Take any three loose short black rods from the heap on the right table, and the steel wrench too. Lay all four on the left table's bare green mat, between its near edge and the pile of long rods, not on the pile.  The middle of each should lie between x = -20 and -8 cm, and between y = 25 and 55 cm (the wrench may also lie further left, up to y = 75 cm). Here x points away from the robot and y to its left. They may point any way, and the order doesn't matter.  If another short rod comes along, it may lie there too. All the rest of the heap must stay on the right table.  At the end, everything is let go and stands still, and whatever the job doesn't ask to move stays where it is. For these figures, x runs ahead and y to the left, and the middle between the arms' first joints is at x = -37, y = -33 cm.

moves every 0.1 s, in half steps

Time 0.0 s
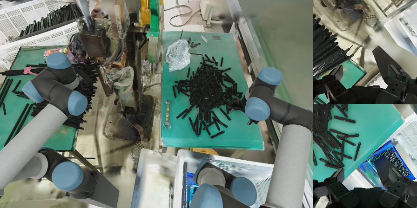C557 R602700358500600497568498427085 L408701376499600498569499428085

L527508512500498500460
L554514527500496500460
L599528548500492500460
L636538566500488500490
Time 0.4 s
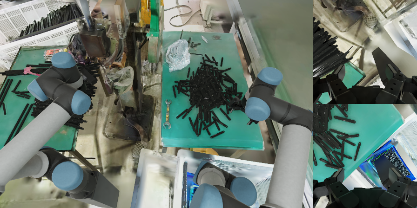C557 R602700358500600497568498427085 L413702379500600498571499429069

L665548580500482500460
L684554587500478500472
L692558591500474500487
L696560592500474500488
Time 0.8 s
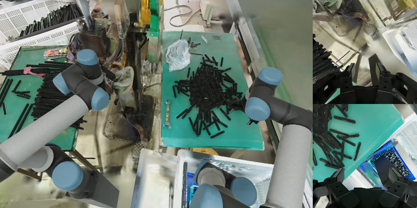C557 R602700358500600497568498427085 L434708390500600498576499436038

L698562592500472500492
L700564592502472500500
L700566594502472500500
L700568594502472500500
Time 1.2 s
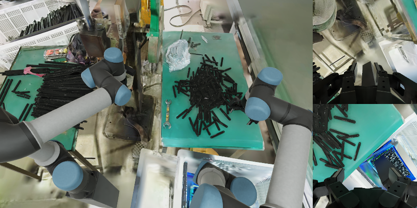C557 R602700358500600497568498427085 L457715401500600499583499445033

L700570594500472502500
L698572592500472502500
L698574592500472502500
L696574592500472500500
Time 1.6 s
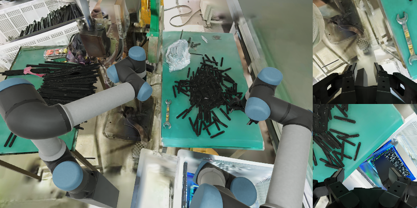C557 R602700358500600497568498427085 L481723413500600499589500455033

L696576592500472500500
L696578592500472500500
L696580592500472500500
L696580592500472500500
